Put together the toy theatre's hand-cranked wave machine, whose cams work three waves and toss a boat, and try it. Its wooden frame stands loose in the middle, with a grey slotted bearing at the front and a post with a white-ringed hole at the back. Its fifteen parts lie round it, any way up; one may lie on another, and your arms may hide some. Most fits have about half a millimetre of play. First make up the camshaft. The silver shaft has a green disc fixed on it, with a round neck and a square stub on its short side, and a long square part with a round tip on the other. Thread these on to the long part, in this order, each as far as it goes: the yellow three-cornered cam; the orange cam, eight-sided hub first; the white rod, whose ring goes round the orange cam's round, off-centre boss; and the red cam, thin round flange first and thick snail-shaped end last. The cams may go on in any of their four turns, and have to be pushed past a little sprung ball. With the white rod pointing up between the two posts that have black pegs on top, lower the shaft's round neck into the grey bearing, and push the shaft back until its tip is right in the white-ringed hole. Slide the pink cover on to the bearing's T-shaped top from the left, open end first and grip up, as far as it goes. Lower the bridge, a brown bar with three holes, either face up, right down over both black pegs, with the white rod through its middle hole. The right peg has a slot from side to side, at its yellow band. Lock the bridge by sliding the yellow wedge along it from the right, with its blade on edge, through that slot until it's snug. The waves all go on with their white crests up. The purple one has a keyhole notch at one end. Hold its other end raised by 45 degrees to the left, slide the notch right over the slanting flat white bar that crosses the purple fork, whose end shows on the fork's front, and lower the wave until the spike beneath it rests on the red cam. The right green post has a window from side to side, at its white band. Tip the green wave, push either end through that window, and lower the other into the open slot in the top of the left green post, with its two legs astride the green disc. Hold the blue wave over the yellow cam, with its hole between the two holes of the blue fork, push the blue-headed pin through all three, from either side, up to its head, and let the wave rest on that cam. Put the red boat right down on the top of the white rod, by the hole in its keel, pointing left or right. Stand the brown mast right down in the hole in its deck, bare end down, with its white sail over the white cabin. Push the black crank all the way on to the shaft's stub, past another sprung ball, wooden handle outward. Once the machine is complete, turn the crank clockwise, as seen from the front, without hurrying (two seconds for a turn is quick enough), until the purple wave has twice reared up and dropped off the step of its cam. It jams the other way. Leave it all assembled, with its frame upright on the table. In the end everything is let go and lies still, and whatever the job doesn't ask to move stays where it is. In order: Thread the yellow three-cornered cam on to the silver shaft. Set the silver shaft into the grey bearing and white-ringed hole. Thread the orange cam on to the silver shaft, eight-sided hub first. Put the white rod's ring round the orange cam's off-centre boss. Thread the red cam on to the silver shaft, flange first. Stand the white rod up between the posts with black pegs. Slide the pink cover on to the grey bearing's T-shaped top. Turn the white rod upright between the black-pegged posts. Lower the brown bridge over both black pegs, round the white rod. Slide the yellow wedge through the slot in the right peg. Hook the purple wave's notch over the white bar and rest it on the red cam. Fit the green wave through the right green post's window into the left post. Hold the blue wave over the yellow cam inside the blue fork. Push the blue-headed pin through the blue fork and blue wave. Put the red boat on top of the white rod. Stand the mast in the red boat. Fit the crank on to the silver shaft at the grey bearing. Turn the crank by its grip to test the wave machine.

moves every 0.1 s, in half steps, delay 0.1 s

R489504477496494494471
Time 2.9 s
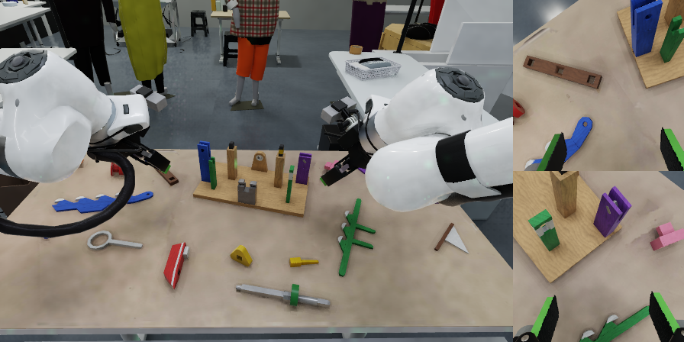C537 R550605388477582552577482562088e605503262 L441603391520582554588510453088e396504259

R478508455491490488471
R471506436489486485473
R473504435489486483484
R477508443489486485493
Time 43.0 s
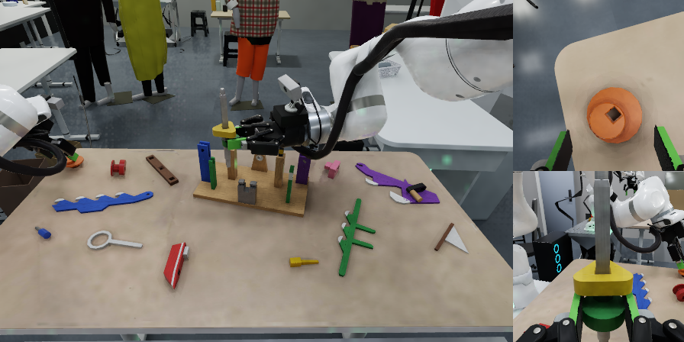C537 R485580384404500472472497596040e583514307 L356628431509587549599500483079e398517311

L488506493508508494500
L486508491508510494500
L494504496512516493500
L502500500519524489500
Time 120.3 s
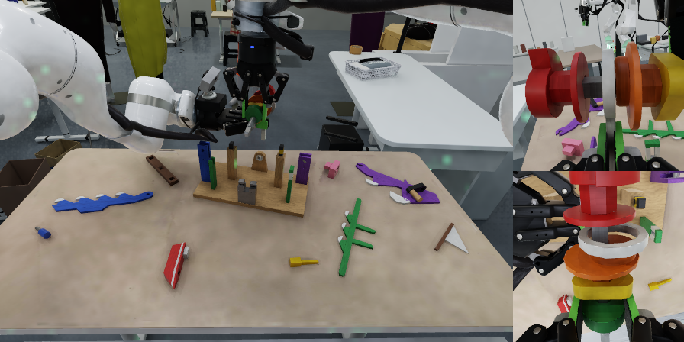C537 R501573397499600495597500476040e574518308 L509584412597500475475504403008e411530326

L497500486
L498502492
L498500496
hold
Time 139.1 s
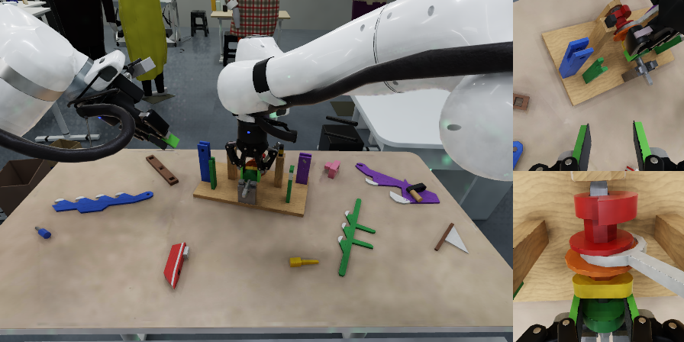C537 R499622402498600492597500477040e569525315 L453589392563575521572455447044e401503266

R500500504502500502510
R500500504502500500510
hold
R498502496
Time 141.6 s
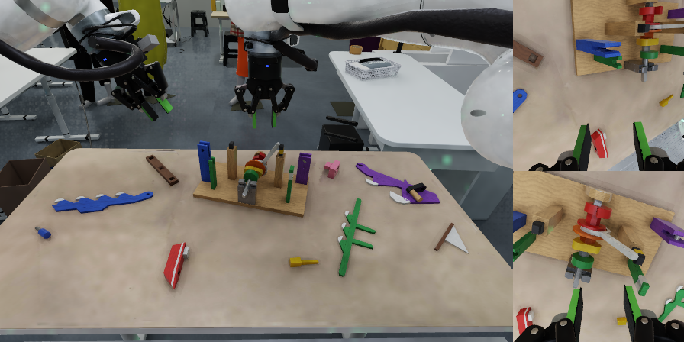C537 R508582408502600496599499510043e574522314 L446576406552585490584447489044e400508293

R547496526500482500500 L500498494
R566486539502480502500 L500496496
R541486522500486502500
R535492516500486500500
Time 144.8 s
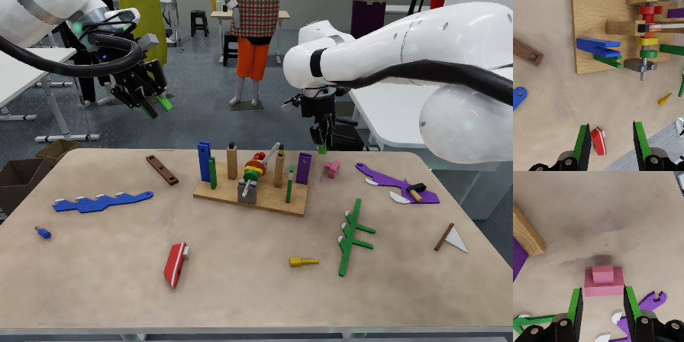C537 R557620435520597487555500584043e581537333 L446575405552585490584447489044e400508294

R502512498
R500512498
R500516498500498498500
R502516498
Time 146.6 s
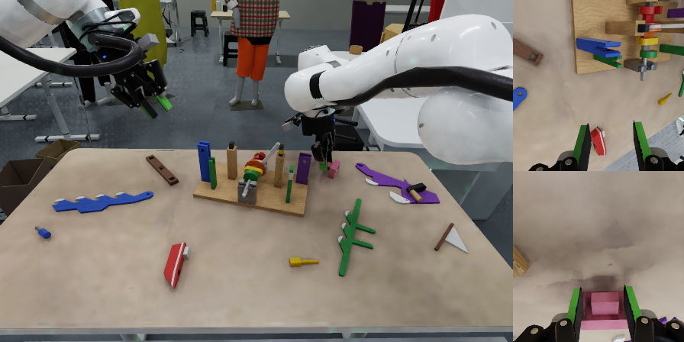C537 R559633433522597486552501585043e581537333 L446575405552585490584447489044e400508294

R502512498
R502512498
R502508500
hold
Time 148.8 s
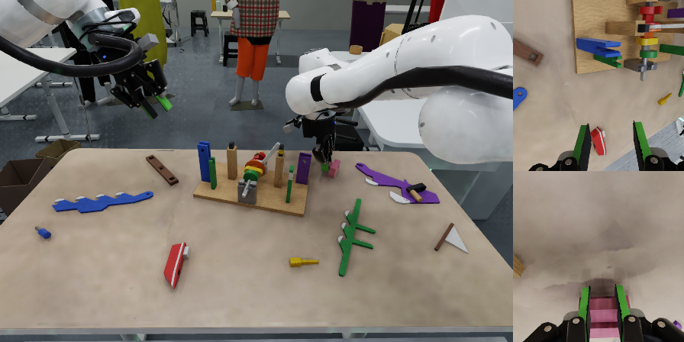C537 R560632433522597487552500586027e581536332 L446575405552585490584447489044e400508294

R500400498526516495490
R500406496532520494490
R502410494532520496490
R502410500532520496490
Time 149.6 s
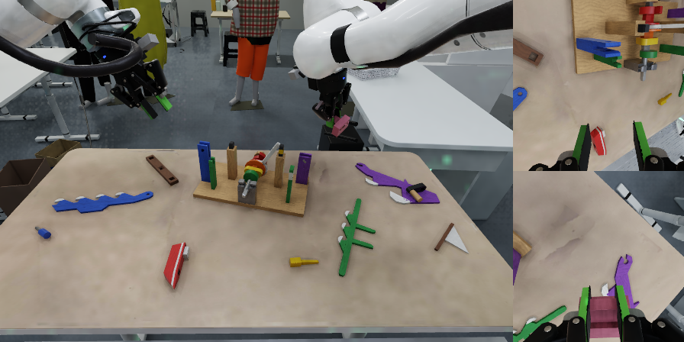C537 R555590432527594523573465559027e585515309 L446575405552585490584447489044e400508294

R447460473526516501490
R457476480522512501490
R453480480522512503490
R445480475524512505490
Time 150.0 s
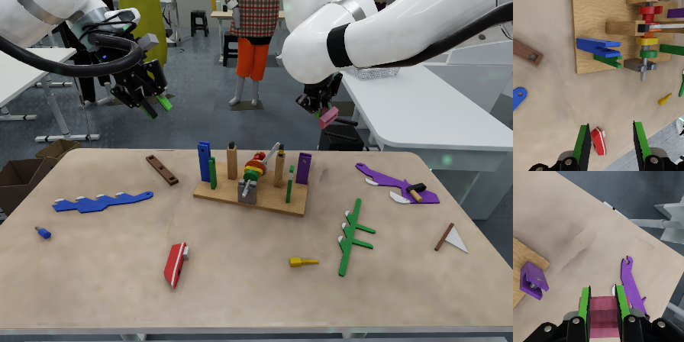C537 R546584427528589535578458546027e585511302 L446575405552585490584447489044e400508294

R449484473522510503490
R447490473522512503490
R445492475524514507490
R447492475522510505490
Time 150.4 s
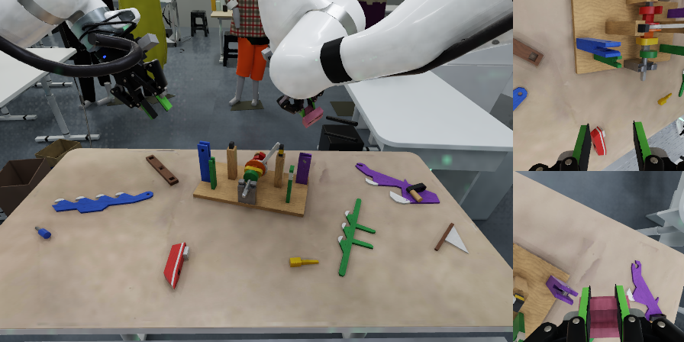C537 R534581422528584547583454532027e585509297 L446575405552585490584447489044e400508294

R447494473522510505490
R447496477524512507490
R445498475522510507490
R445498473522510507490
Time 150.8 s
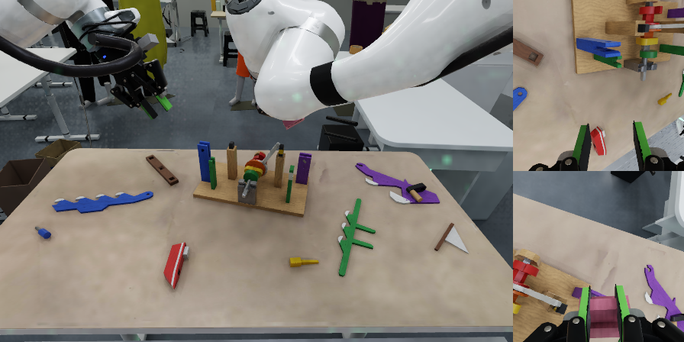C537 R520580416528576559587454516027e583509294 L446575405552585490584447489044e400508294

R445496475524510509490
R447500475522510507490
R447504477522510509490
R445500479523510511490
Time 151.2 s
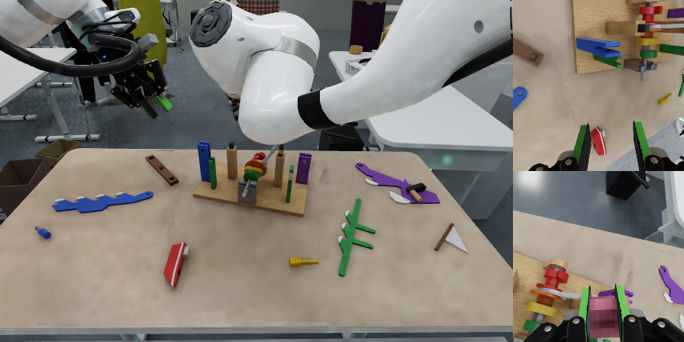C537 R510580411528568567591458505027e581509292 L446575405552585490584447489044e400508294

R445500479524508509490
R445506475522508509490
R443510479523508511490
R445510479522508509490
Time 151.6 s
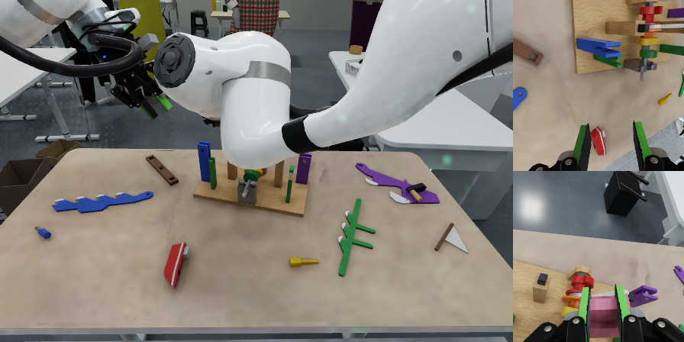C537 R498580406527559576594466494027e576511292 L446575405552585490584447489044e400508294

R449518479522508509490
R447522481523508513490
R451526481523504511490
R469542486523506511490
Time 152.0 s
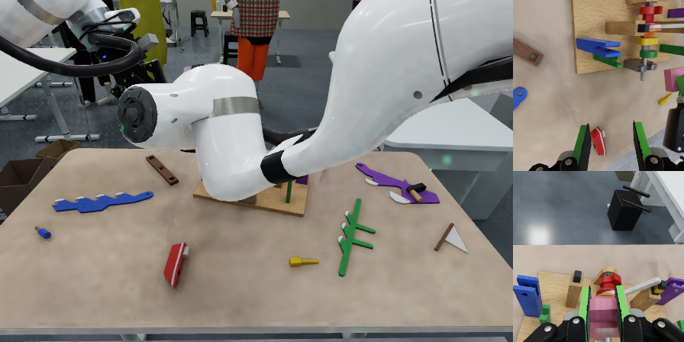C537 R486585401526548584596476485027e570514293 L446575405552585490584447489044e400508294

R480554495523506515490
R488556499521504513490
R492554500521502511490
R500546502519502511490
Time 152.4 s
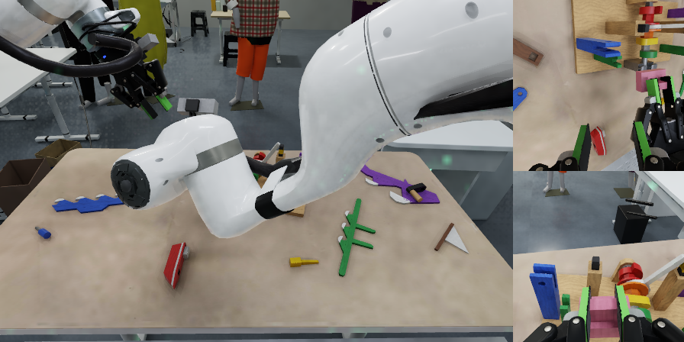C537 R482596399524537590597488479027e563518294 L446575405552585490584447489044e400508294

R504548502517502511490
R502538504514502509490
R502524504510502505490
R504522502506502502490
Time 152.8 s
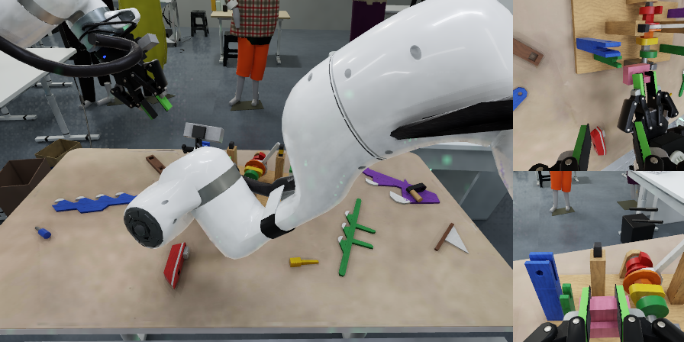C537 R482605399523529593597497477027e559521295 L446575405552585490584447489044e400508294

R504518502
R504514500504500502490
R504512500
R504514500
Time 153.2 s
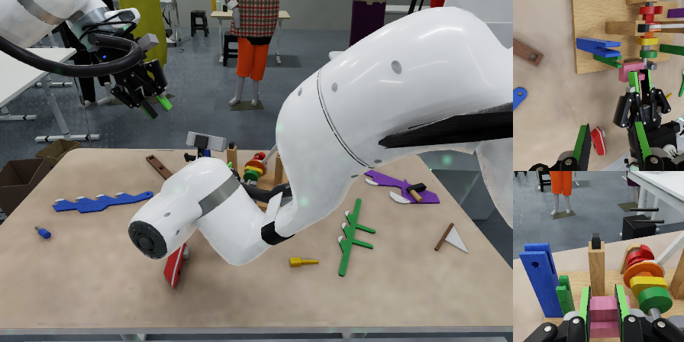C537 R482609399522527594597499477027e558522296 L446575405552585490584447489044e400508294

R502512502
R502512502504500502490
R502506504
R502502502
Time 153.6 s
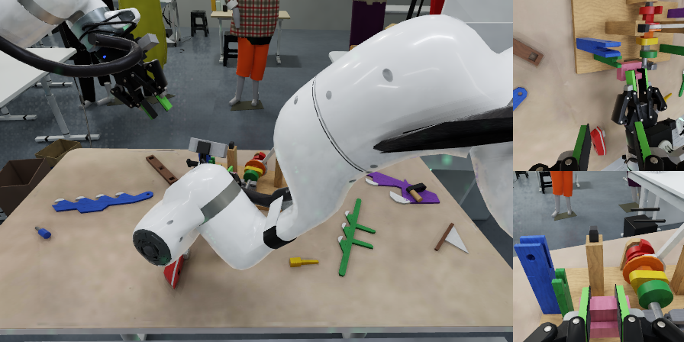C537 R483612398522526594597500478027e557523296 L446575405552585490584447489044e400508294

R500496502
hold
hold
hold
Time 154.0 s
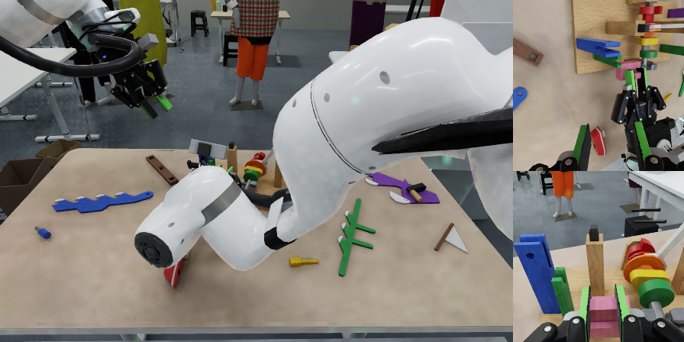C537 R483612399522525594597500478027e557523296 L446575405552585490584447489044e400508294

hold
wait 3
R506502500
R512502501498502500490
R516502499
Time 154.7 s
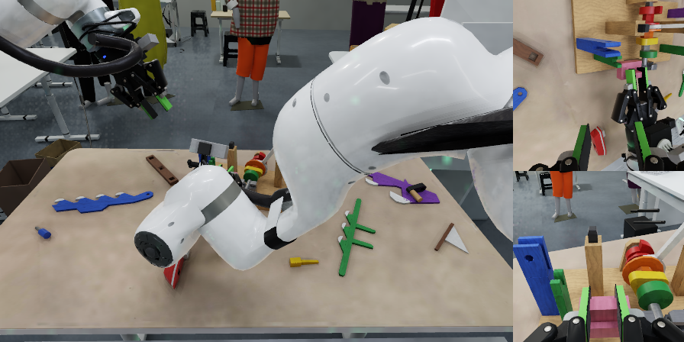C537 R484612399523525594597500477027e557523296 L446575405552585490584447489044e400508294

R516498497
R510500497
R510502497
R512502497
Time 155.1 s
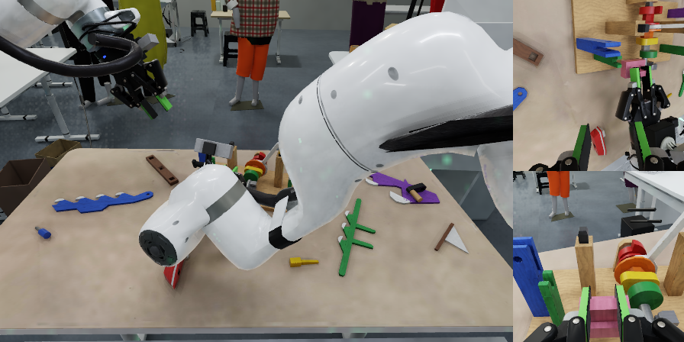C537 R486612399523526594597500476027e558522296 L446575405552585490584447489044e400508294

R512500497
R514500495
R512500495
R510500495
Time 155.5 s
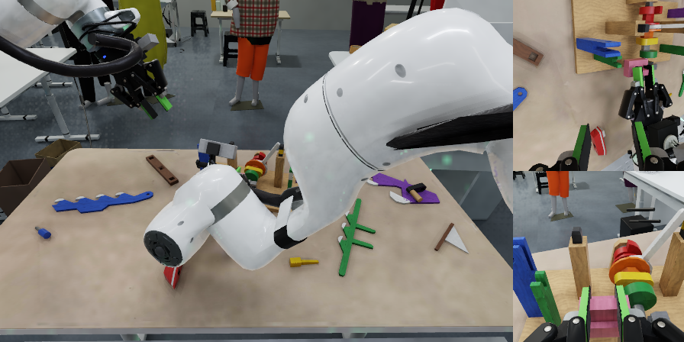C537 R488612398523526594597500476027e559521295 L446575405552585490584447489044e400508294

R510500495
R514500495
R514500495
R516500495
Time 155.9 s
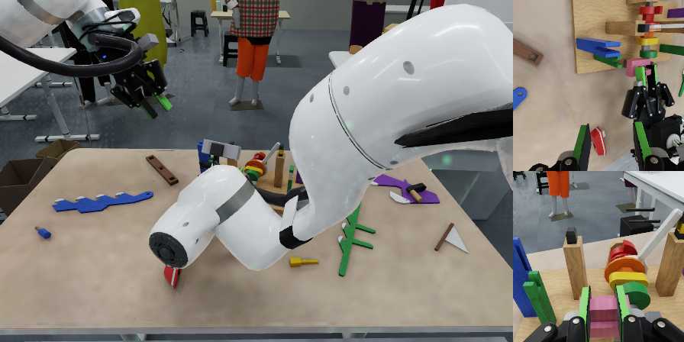C537 R491612398523526594597500476027e560520295 L446575405552585490584447489044e400508294

R514500495
R512500495
R514500495
R516500495
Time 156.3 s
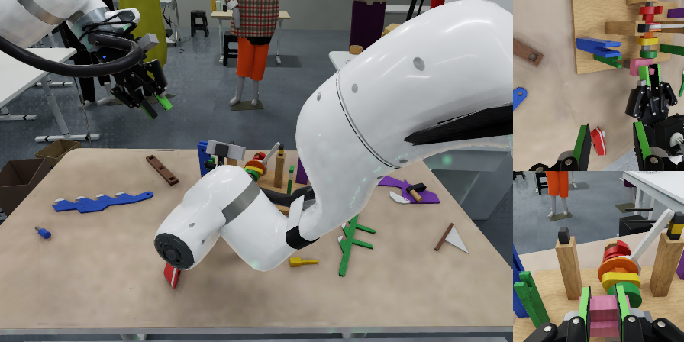C537 R492612397523526594597500476027e562519294 L446575405552585490584447489044e400508294

R514500495
R514500495
R516500495
R514500495
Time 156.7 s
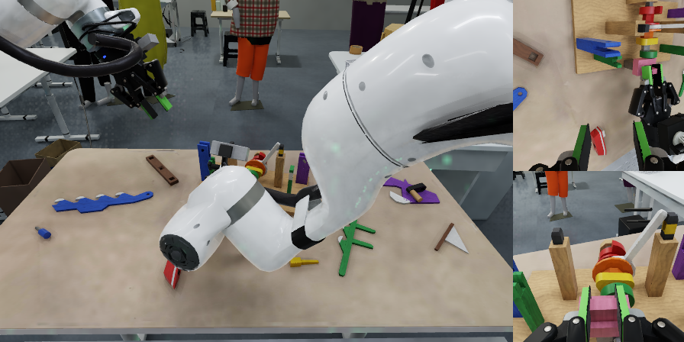C537 R494612397523526594597500476027e563518294 L446575405552585490584447489044e400508294

R518500495
R520500493
R500500500
R500500500
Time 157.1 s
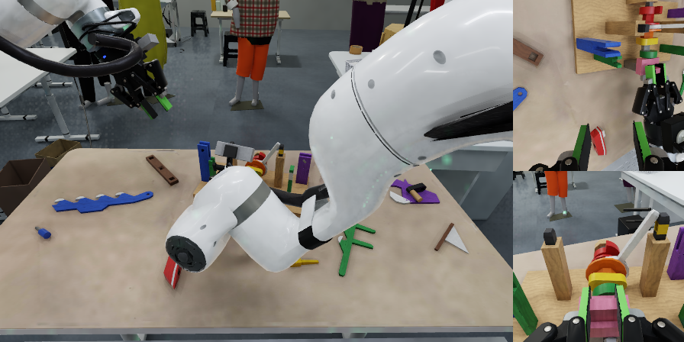C537 R497612396523526594597500476027e564517293 L446575405552585490584447489044e400508294

hold
hold
R506500498
R510500497
R508500498
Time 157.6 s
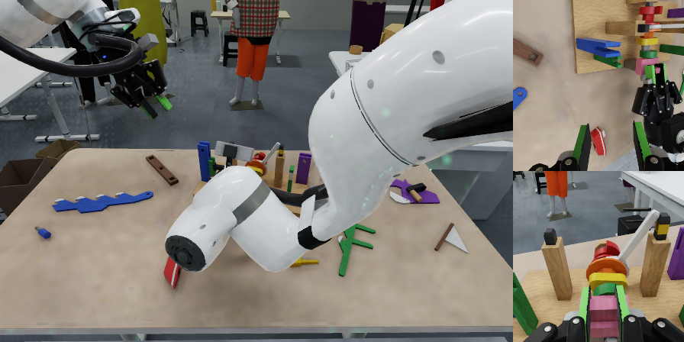C537 R497612396523526594597500476027e564517293 L446575405552585490584447489044e400508294

R506500498
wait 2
R498500500
R496500502
R496500502500500500514
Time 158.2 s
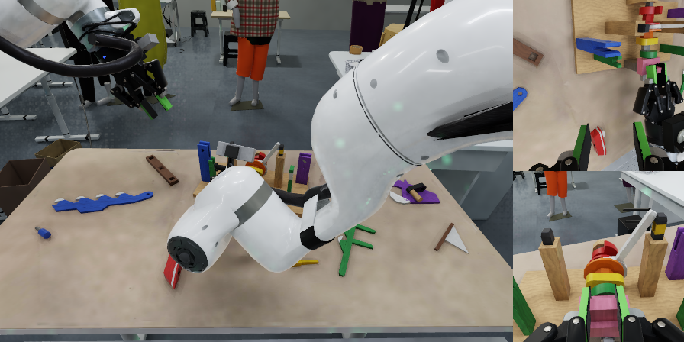C537 R497612396523526594597500476027e564517293 L446575405552585490584447489044e400508294

R496500502500500500510
R496500502500500500510
hold
hold
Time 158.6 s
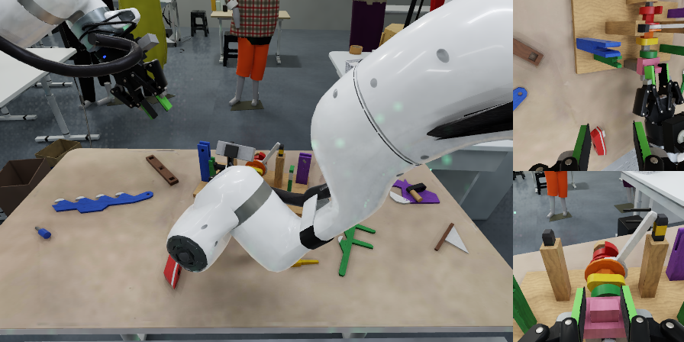C537 R497611396523526594597500476037e564517293 L446575405552585490584447489044e400508294

hold
hold
hold
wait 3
R493492474 L522508503508514500478
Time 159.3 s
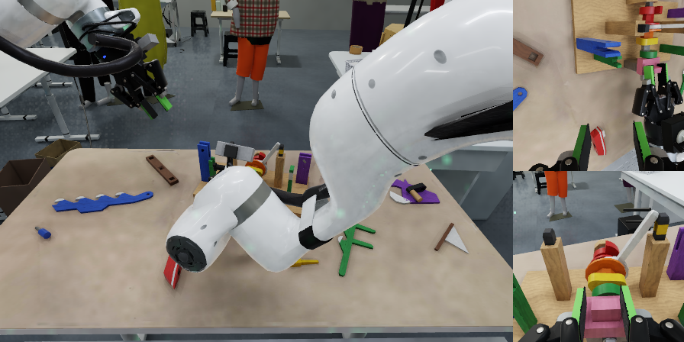C537 R497612396523526594597500476036e565516292 L446575405552585490584447489044e401508294

R489486447 L542514506516528499478
R501464436496498504500 L552518511518528499482
R521450445490496509500 L539518512516524497492
R528450465488494509500 L528512509512520499500
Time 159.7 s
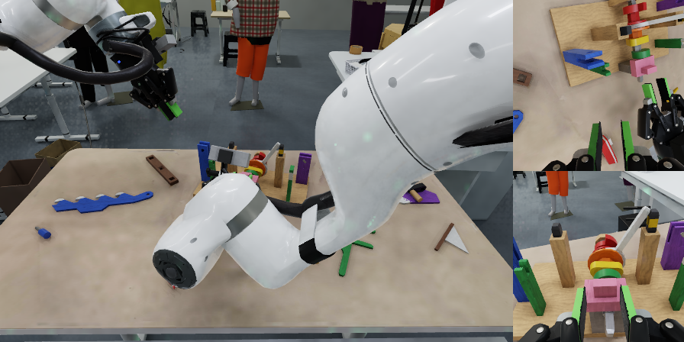C537 R495607387522528593597502477036e568514289 L454578406552585490580448469022e402509296

R535454480485494511500 L530512508512520499500
R541456490485494511500 L534512510512522499500
R548446498481492513500 L534514508512520499500
R534462498488494509500 L520510507508512498500
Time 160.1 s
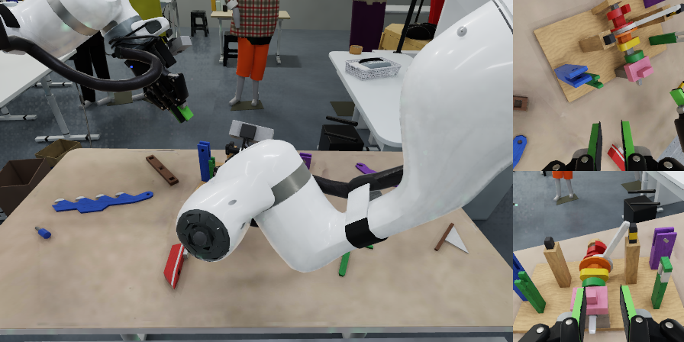C537 R502597383515539591598508480036e583507282 L461580407551585489573450453022e403510298

R532472494488496507500 L520508507508514498500
R538472496486496509500 L524510507512520499500
R554448499481494515500 L536514508512522499500
R542462496490494509500 L524512507508512500500
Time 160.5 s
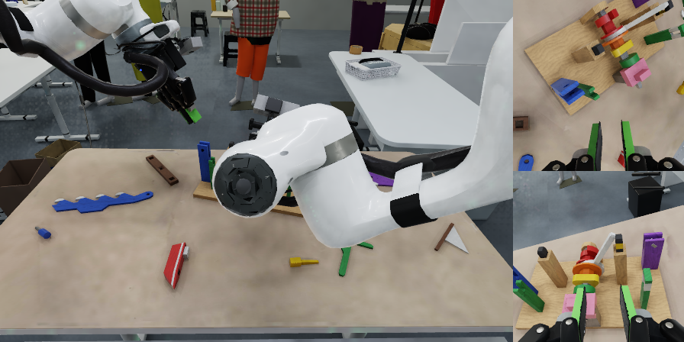C537 R512586384508550586597514482036e597503276 L467582408551585489564454438022e404511300

R538484492490496507500 L520508507508512498500
R544488494486496509500 L524508509512518499500
R566466499481494515500 L538514508512522499500
R548474496488494509500 L524512507508512498500
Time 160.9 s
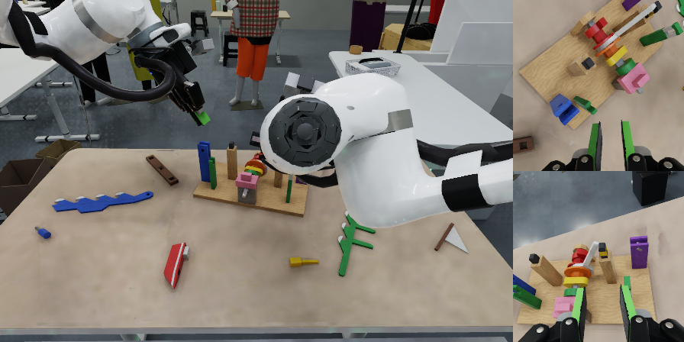C537 R519582383503557582597518483036e608503270 L471583409551586489557458430022e405512302

R542496492488496507500 L520510507508512498500
R548502494484496509500 L524508505510518499500
R574490498481494513500 L538512506512522499500
R552490493488494509500 L524510509508514498500
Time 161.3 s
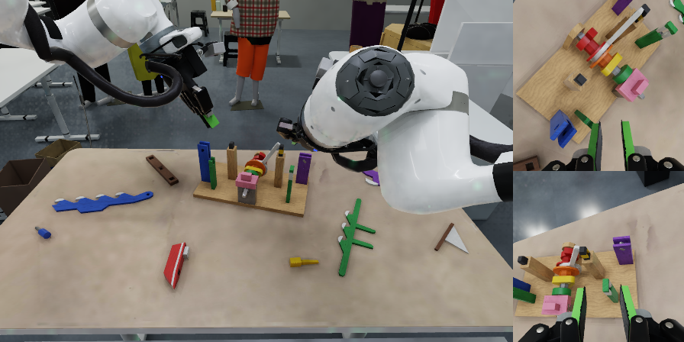C537 R531579383497565576596523483036e619505265 L476585409550586489547462420022e406513304

R543504490488496507500 L518510509508512498500
R548508494483496511500 L524508507510518499500
R574502498481494513500 L538514508512522499500
R548500492488494509500 L526512507508514498500
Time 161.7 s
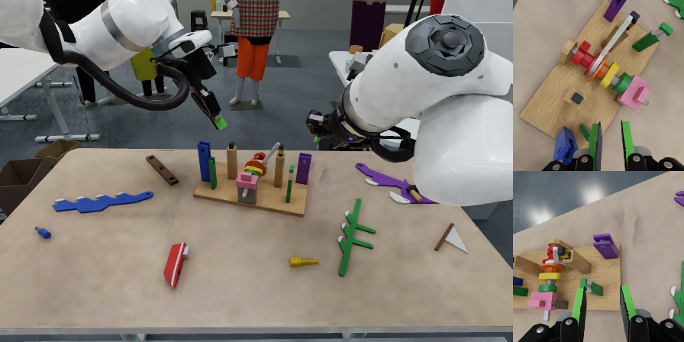C537 R543579383491572569595528483036e630508261 L482587410550586489536467413022e408514306

R537506490488496507500 L528512509510518499500
R542506494484498509500 L540512508516528497500
R542500498490496507500 L558520511518532497500
R514500493 L553524515520532497500
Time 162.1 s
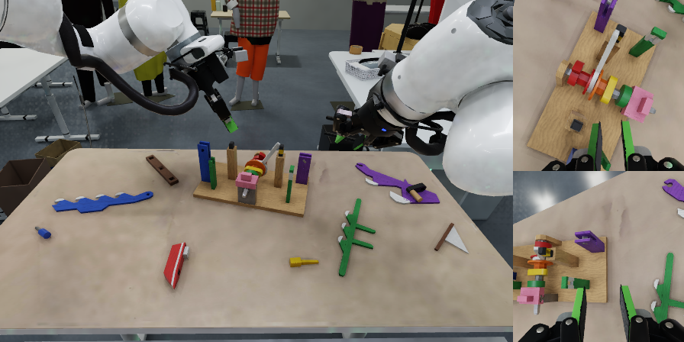C537 R554578383485578561593532482036e639512258 L491590412550586488517477404022e410517311

R488508491 L547518514520534497500
R494504500 L550516511518534497500
L550518511516530497500
L541518512514524497500
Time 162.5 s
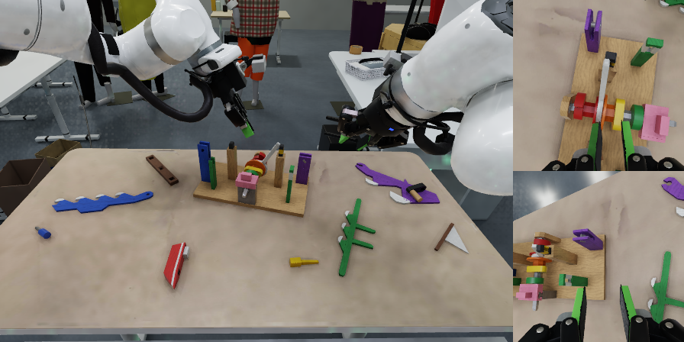C537 R553579382485578561593532483036e641513257 L500593413549586488495489401022e413521315

L530512510512520499500
L516506505506512498500
L512510503502506500500
L510516501502504500500
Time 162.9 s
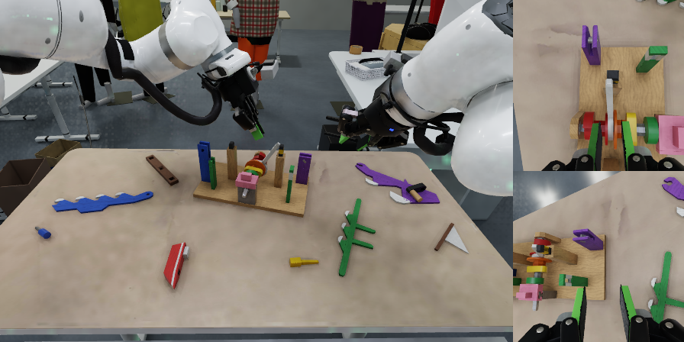C537 R553579382484578561593532483036e641513257 L505595415549586488483496402022e416524318

L512516501
L512514501504504498500
L510514501
L510514501502504500500
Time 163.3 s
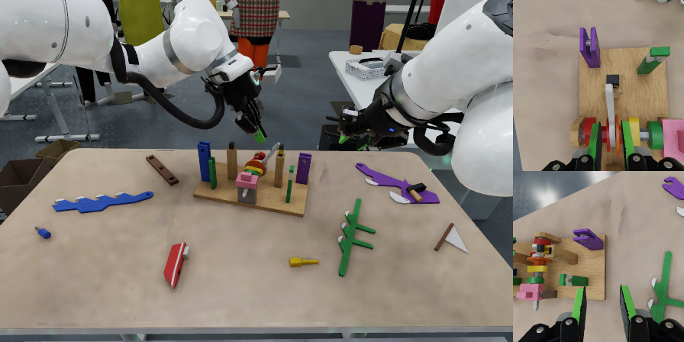C537 R553579382484578561593532483036e642513257 L507598414549586488481497402022e416525319

L512514501
L508508502
L504504502
hold
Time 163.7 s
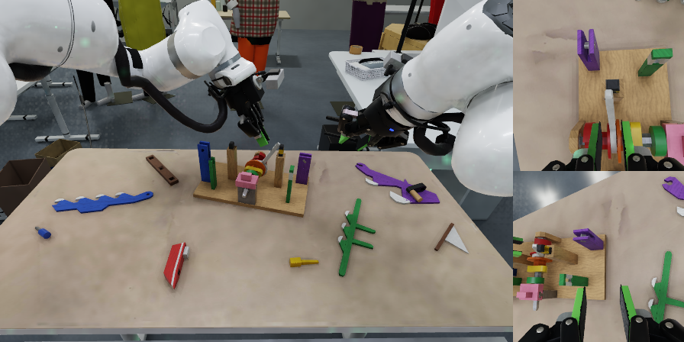C537 R553579382484578561593532483036e642513257 L508599414549586488479498402022e417526320

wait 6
L508516498500502500500
L514530497
L516530497
L510522497
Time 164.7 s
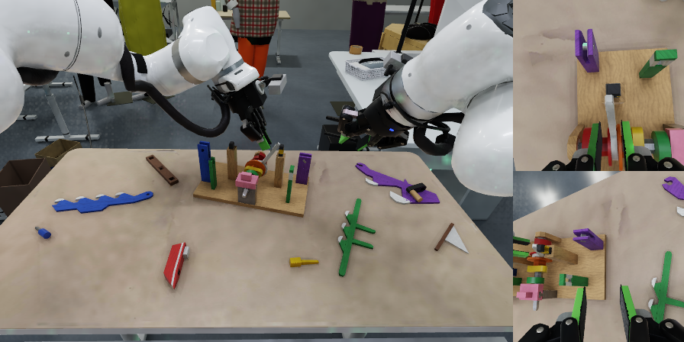C537 R553579382484578561593532483036e642513257 L511604414548587487479498402022e418527321

L506512496
L506516496
L508516496
L506514498
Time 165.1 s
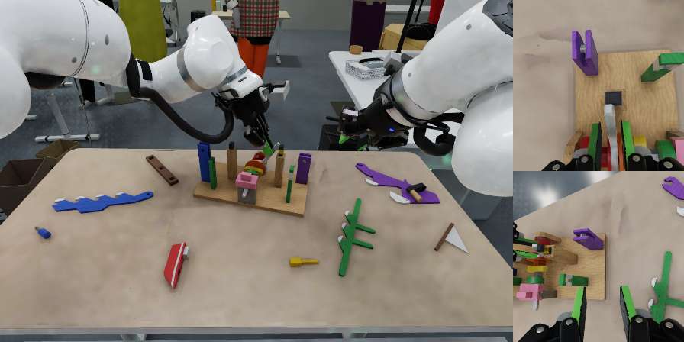C537 R553579382484578561593532483036e642513257 L512607413548587487479498402022e419528321

L504510498
L504510498
L504510498
L504506498
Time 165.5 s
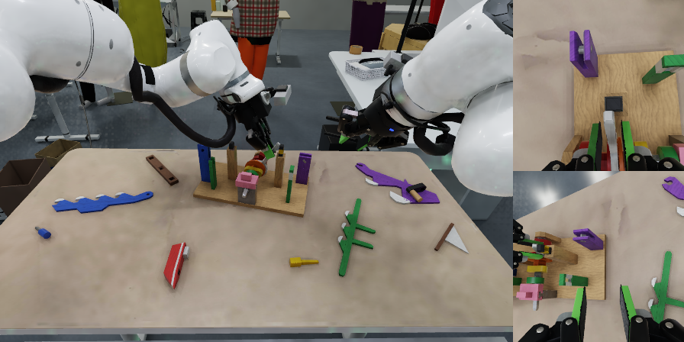C537 R553579382484578561593532483036e642513257 L514609413548587487479498402022e419528322

hold
L498500500502502498478
L498500500500502498478
L498500498500500500482
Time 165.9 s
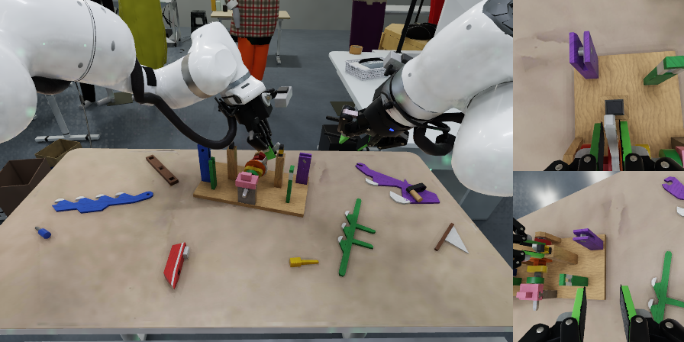C537 R553579382484578561593532483036e642513257 L514610413549586488478498402009e420529322

L500498498500500500492
L500498498500500500492
L500500500500500500492
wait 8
L496498502499500490492
L492494504497500480492
L488494503495500474492
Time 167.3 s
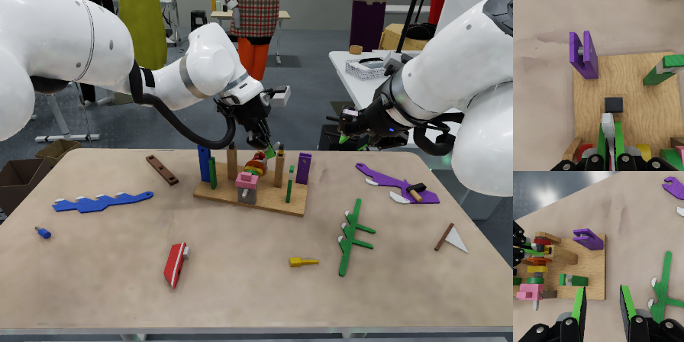C537 R553579382484578561593532483036e642513257 L513609413552584487478498402008e418528322

L488496499495500476492
L490496499495502478492
L488496499497502476492
L488496499497502476492
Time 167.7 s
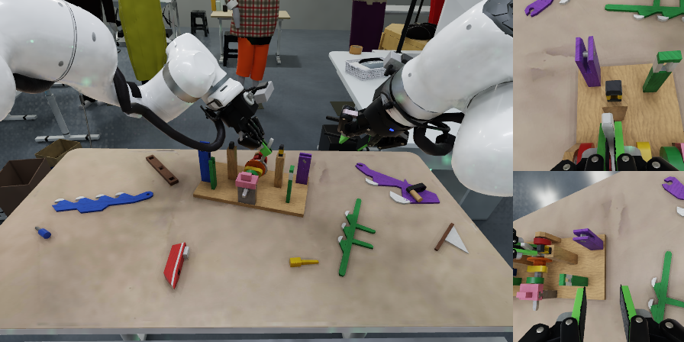C537 R553579382484578561593532483036e642513257 L511608414567572484477499403008e412528323

L488498499497502476492
L488498499497502476492
L488500499495502476492
L488500501495500476492
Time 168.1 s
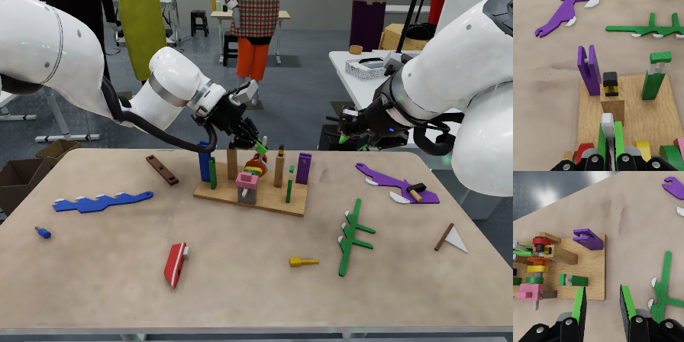C537 R553579382484578561593532483036e642513257 L508607414577561482476501403008e408528324

L488500501497500476492
L494500500499500486492
hold
L502502498500502502514
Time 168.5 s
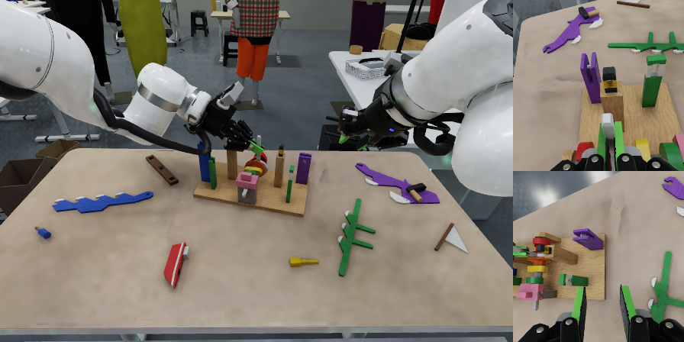C537 R553579382484578561593532483036e642513257 L507606414585550481477502403008e404529326

L500502500500500500514
L500502500500500500513
hold
hold
